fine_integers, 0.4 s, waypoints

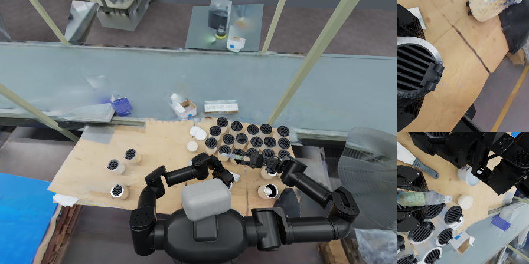R 399 -213 190, 39 70 -61, 91 -20 36, 24. L 236 -155 60, -46 -34 -82, -59 81 0, 80. Camera 29 7 1345, 43 0 -90, -3 -100 -2
39935,-21305,19015,-18776,-18025,-12345,2385,23573,-15514,6046,7905,-24244,2467,8022

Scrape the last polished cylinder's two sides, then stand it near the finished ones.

39800,-21005,19072,-18820,-17937,-12526,0,23808,-15390,6744,8052,-24264,2626,3857
